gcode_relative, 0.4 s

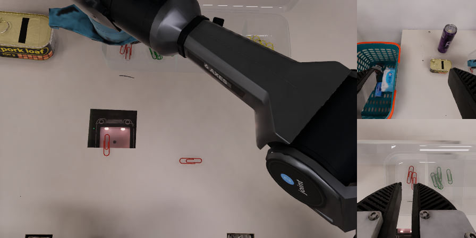R 359 23 68, 31 0 -95, 0 -100 0, 14. L 213 290 338, 80 0 -60, 1 -100 2, 94. Camera 7 -11 699, 34 -7 -94, -1 -100 7

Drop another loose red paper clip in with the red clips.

T1 G91 G1 X-51.8 Y0.6 Z6.6 A1.2 B4.8 C-0.1 S27.9
